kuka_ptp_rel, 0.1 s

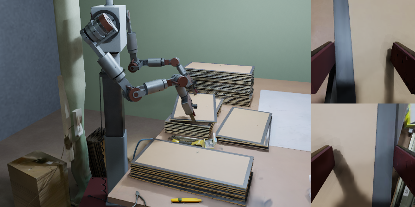R joints 125 -93 -117 -65 9 73 31, 541 -117 133, 41 12 -91, -5 -99 -15, 60. L joints -96 -84 100 -89 -17 59 3, 593 404 133, 54 -24 -80, -21 -97 15, 60. Torso joints 420. Base. Camera 377 -2031 925, -4 94 -34, 100 4 0

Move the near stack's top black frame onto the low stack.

R: PTP_REL {A1 -0.04, A2 -0.01, A3 0.00, A4 -0.03, A5 0.04, A6 -0.10, A7 0.00}
R: GRIP(55.8)
L: PTP_REL {A1 0.05, A2 -0.05, A3 0.01, A4 0.04, A5 -0.05, A6 -0.14, A7 0.05}
L: GRIP(56.2)
